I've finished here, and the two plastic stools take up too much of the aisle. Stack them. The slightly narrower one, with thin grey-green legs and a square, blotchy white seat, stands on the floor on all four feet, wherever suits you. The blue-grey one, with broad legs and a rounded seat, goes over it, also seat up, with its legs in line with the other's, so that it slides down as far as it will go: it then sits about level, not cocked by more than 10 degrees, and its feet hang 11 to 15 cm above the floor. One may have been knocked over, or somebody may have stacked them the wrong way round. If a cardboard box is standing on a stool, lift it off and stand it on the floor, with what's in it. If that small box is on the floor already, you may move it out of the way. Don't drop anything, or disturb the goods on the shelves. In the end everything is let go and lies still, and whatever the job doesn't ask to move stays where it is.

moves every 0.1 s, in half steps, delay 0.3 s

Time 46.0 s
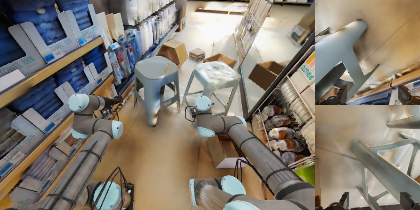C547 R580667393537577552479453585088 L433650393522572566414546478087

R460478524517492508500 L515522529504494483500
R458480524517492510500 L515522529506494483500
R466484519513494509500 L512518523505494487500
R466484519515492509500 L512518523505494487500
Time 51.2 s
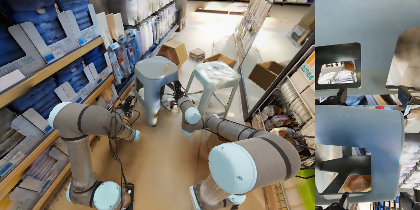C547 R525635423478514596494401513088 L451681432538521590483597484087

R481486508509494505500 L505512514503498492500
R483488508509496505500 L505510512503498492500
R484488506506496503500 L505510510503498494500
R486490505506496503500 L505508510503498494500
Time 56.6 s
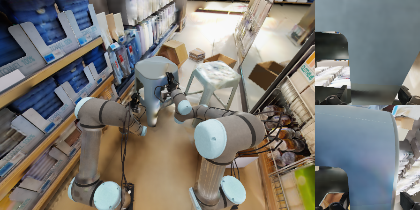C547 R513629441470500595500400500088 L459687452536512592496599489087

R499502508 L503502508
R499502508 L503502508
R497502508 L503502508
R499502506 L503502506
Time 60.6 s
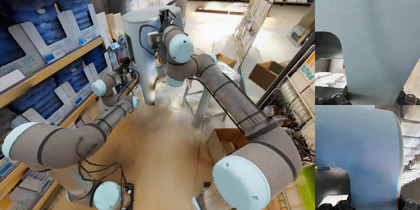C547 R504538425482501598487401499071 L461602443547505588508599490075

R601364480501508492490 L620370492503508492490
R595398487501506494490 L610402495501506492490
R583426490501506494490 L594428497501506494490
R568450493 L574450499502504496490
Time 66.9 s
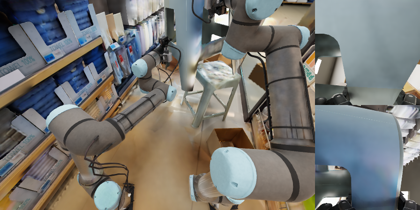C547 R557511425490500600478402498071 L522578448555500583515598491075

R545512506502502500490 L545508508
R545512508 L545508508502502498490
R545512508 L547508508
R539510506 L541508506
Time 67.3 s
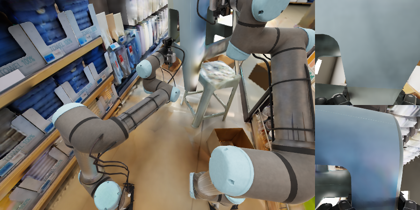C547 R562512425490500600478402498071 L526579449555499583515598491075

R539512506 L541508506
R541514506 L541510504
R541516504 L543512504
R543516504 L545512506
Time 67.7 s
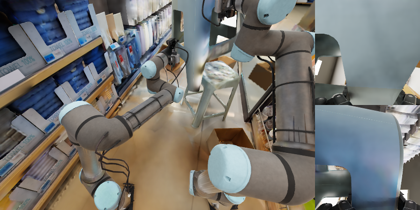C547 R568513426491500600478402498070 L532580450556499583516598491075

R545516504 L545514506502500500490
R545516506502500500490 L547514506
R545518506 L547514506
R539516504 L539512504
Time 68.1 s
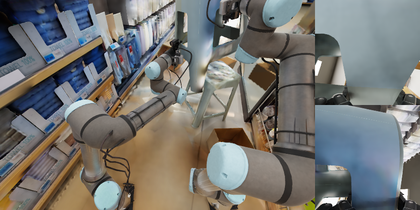C547 R572515426491500600478403498070 L537582450556498583516598491075

R539518504 L539514504
R537520505 L536516503
R539524504 L536518503502502502490
R539526504 L536520503
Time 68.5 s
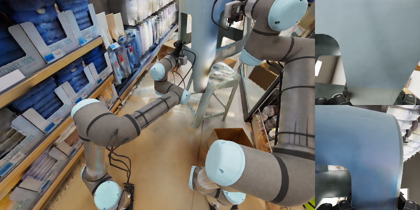C547 R578517427491499600478403497070 L543584451556498583516598492075

R540526502502500502490 L536520503
R540528502 L537520505
R540528502 L539520504
R534524503 L532518503
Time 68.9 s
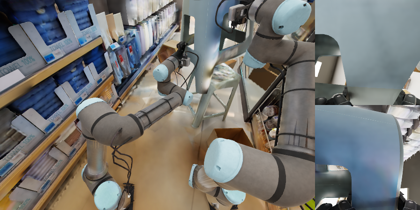C547 R583520427491499600478403497071 L547586452556498583515599492075

R532526503500502504490 L528520503502500502490
R532528503 L526520501
R532532503 L524522502502502504490
R534534503501500506490 L524524502
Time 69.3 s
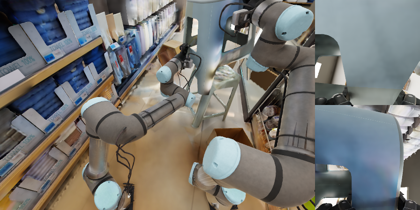C547 R587522427491498600478402496071 L551589452556498583515599492075

R534536503 L524526502500502504490
R534536503501500506490 L524526502501502506490
R534536501 L526528501
R528532501 L522524500
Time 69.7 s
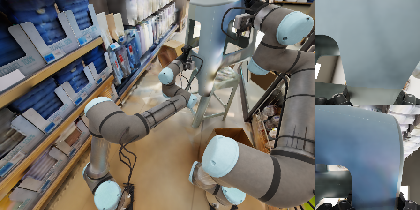C547 R591526427492498600480402496070 L554592453556498583513599493074

R528532501500502504490 L520524500500502504490
R526534501501502506490 L518524500500502504490
R528536501501502506490 L518526500501502506490
R528538501501500506490 L518528500501502506490
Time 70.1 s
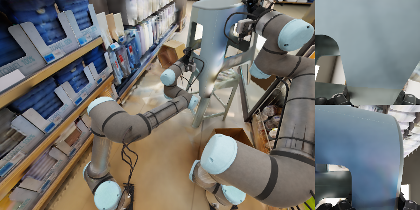C547 R595531428492498600482402496070 L557596453557500582511599493074

R528540501501500506490 L518528500503502506490
R528540501501500506490 L518530498503500506490
R530540501501500506490 L518530498501500506490
R526536501501500506490 L516526498
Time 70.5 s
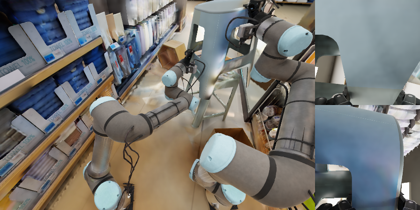C547 R598534428493497600484401496070 L559598453557501582509599493074

R526536501501500506490 L516526498501502506490
R524538502501500506490 L514526499
R524540500501500508490 L514528499501502506490
R526540499501502508490 L514528499501502506490
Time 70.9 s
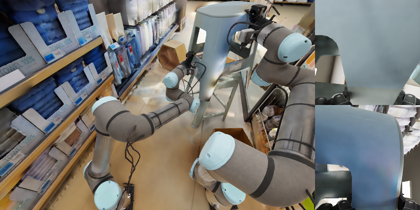C547 R602539427493497600486401496070 L561602453557502582506600493074

R526542499501502508490 L516530498501502506490
R526542499501502508490 L516530498501502506490
R526542501501500506490 L516530498501502506490
R522538502501500506490 L514528499
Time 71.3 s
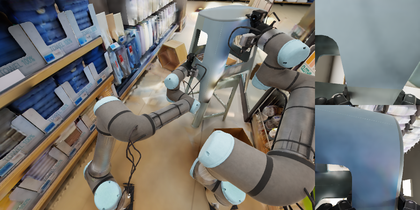C547 R605543427494496600489401496070 L563605454557503582504600494074

R522538502 L514528499501502506490
R522540502501500506490 L514528499501502506490
R524542502499500506490 L514530499501502506490
R524544502499500508490 L514532499501502506490
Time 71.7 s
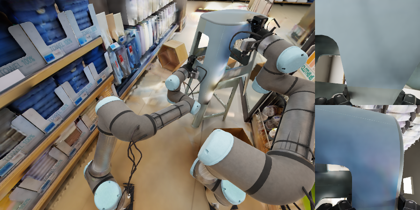C547 R608548427494496600491400495070 L564609454558504582502600494074

R524544502499500508490 L514534497501502506490
R524546502501500508490 L514534497501502506490
R524546502501500508490 L514534499501502506490
R520540502 L512530499
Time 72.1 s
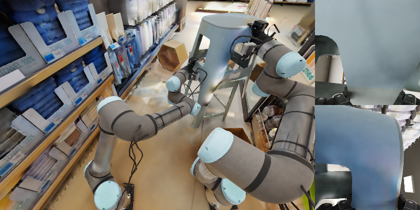C547 R611552427495496600494400495071 L566612454558506581499600494074

R516540500 L510532499
R512542501 L508536497
R510544501 L506540497500500502490
R508544501 L504540498
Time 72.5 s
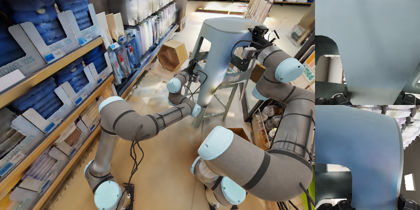C547 R614558427495495600497400495070 L567616454558507581496600494074

R506544503 L504538498
R506540503 L502536498
R504538504500500502490 L502534498
R504534504 L502530498500500502490
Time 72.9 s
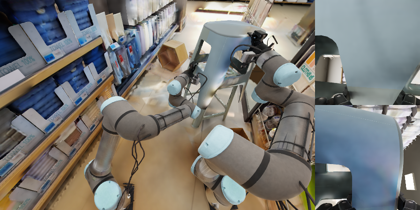C547 R615562427495495600497400495070 L568620454558507581496600494074

R504532502 L502526498
R504528502 L502524498
R504524502 L502520498
R502522502 L502520498
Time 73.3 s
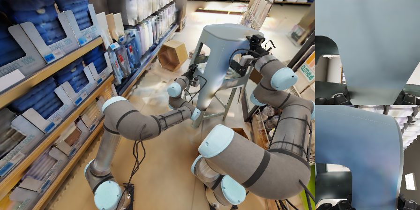C547 R615567427495495600498400495070 L568624454558508581495600494074

R502520504 L502518500
R500520504 L502516500
R500518504 L502516500
R500516502 L500514498
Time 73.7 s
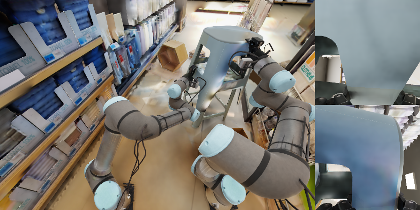C547 R615569427495495600498400495070 L568627454558508581495600494074

R500516502 L500514498
R500514502 L500512498
R500514502 L500510498
R500512504 L500510498
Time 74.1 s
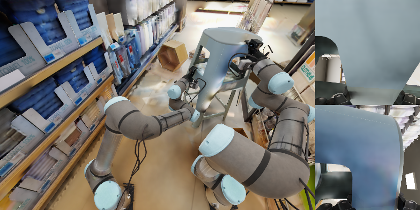C547 R616571427495495600498400495070 L568629454558508581495600494074

R500512504 L500510498
R500512504 L500510498
R500512502 L500510498
R500510502 L502510498
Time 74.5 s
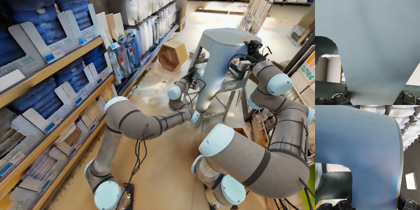C547 R616573427495495600498400495070 L568630454558508581495600494074

R500510502 L502508498
R500510502 L502508498
R500510502 L502508498
R500512504 L500510498
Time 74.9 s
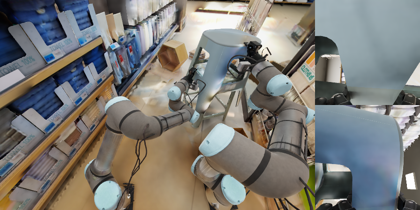C547 R616574427495495600498400495070 L568631454558508581495600494074

R500510504 L500508498
R500508504 L500506498
R500506502
R500504502
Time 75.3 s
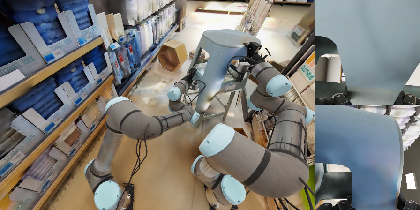C547 R616574427495495600498400495070 L568632454558508581495600494074

hold
hold
hold
hold
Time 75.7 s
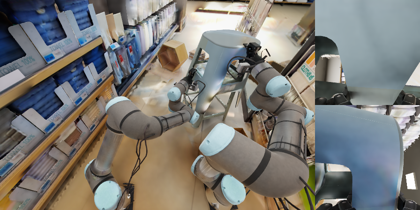C547 R616575427495495600498400495070 L568633454558508581495600494074

hold
R498510500 L502510500
R498522498 L502522500
R496532498 L500534498502500500490
R496534498502498498490 L500534498
R496536498 L500536498502498498490
R496536498 L500536500
R496536498 L502536500
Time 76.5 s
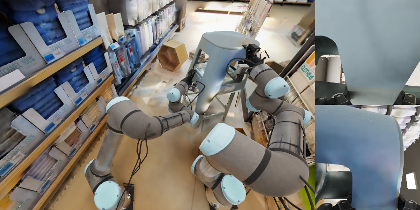C547 R616578427495495600498400495070 L568636454558508581495600494074

R498534498 L502534500
R498532498 L502532498
R498528498 L502528498502498498490
R498526498 L502526498
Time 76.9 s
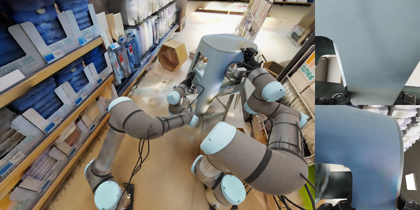C547 R615582427495494600497400494070 L568640454558507581495600495074

R498524498502498500490 L502522498
R498522498 L502520500
R498520498 L502518500
R498518498 L502516500
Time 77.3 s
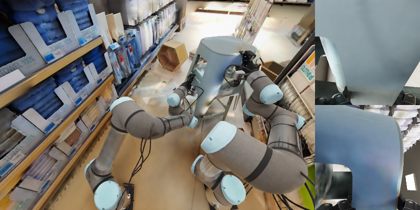C547 R615586427494494600497400494070 L568644454557506582496600495074

R500514498 L502512498
R500512498 L502512498
R500512500 L502510498
R500510500 L502510500
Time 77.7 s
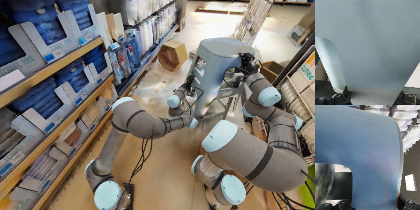C547 R615588427494493600497400493070 L568646454557506582496600495074

R500510500 L502510500
R500510500 L502508500
R500510500 L502508500
R500510500 L502508500
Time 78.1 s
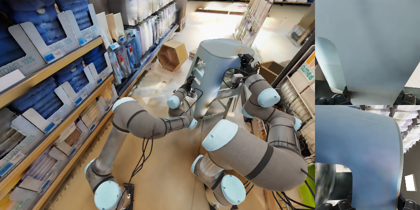C547 R615589427494493600497400493070 L568647454557506582496600496074

R500508500 L502508500
R500508500 L502506498
R500508498 L502506498
R500508498 L502506498
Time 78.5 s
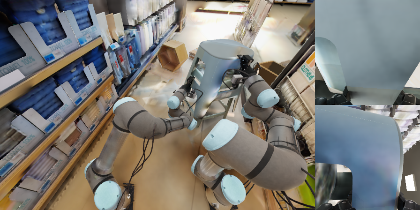C547 R615591427494493600497400493070 L568648454557506582496600496074

R500508498 L502506500
R500508500 L502506500
R500508500 L502506500
R500506500 L502506500
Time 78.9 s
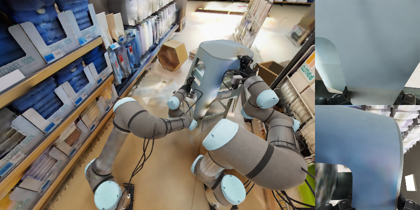C547 R615591426494493600497400493070 L568649454557506582496600496074

R500504500
hold
hold
hold
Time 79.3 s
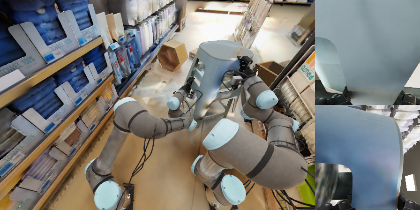C547 R615592426494493600497400493070 L568650454557506582496600496074

hold
R500500500500500498518 L502500500500500500514
R500500500500500498518 L502500500500500500513
R500500500500500498518 L502500500500500500513
R500500500500500500518 L502500500500500500513
R500500500500500500516 L500498500500500500513
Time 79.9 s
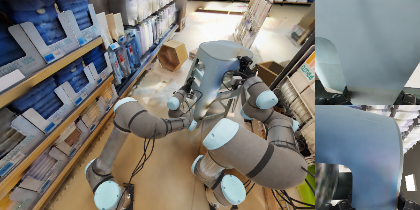C547 R615593427494493600497400493070 L568651454557506582497600496074

L500502500
hold
hold
hold
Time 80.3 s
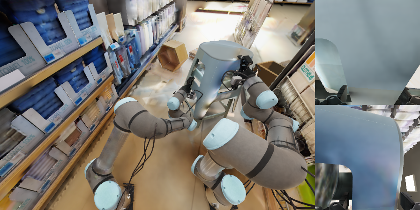C547 R615593427493493600497400493088 L568651453557506582497600496087

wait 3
R501502488 L491498491
R502502476 L484498481
R503502464 L479496472
R504502455 L474494464
R503502451 L474494462
R503502449 L472494460
R503502449 L472494459
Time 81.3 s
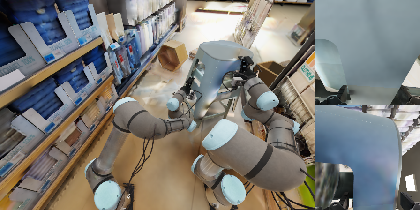C547 R615593424493493600497400493088 L566651451557506582496600495087

R503502449 L472494459
R504472435 L463466445
R504442421 L453436434
R505414407 L446410423
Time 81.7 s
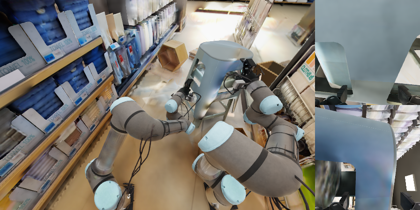C547 R615593418493493600497400493088 L563650446557506582496600495087

R504394397 L442392415
R502412419 L453414434
R499438444 L468440455
R499464468 L481466474
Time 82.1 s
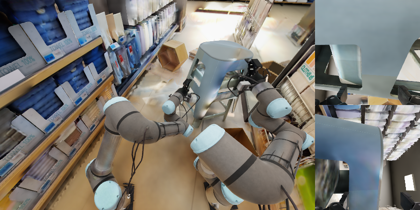C547 R616586408493493600497400493088 L558642438557506582496600496087

R498482484 L491484487
R499492492 L495492494
R500496496 L498496498
hold
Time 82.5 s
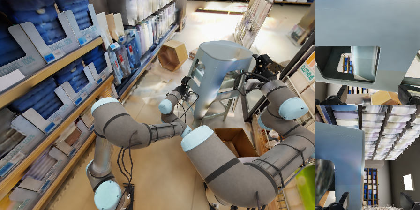C547 R616579402493493600497400493088 L554635433557506582496600496087

hold
hold
hold
hold
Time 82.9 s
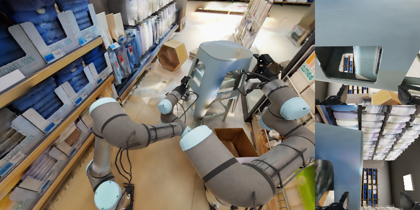C547 R616579401493493600497400493088 L553635432557506582497600496087

hold
hold
hold
hold
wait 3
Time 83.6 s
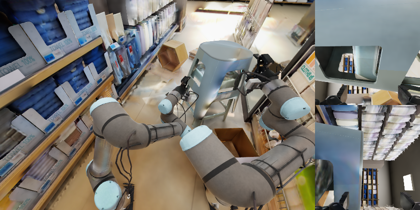C547 R616579401493493600497400493088 L554635433557506582497600496087

hold
hold
hold
hold
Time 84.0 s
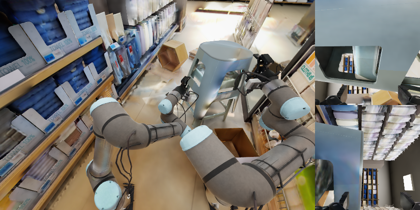C547 R616579401493493600497400493088 L554635433557506582497600496087

hold
hold
hold
hold
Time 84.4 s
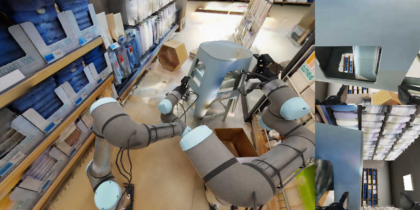C547 R616579401493493600497400493088 L554635433557506582497600496087

hold
hold
hold
hold
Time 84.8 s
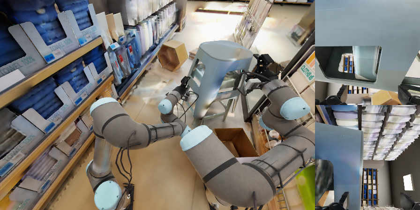C547 R616579401493493600497400493088 L554635433557506582497600496087

done
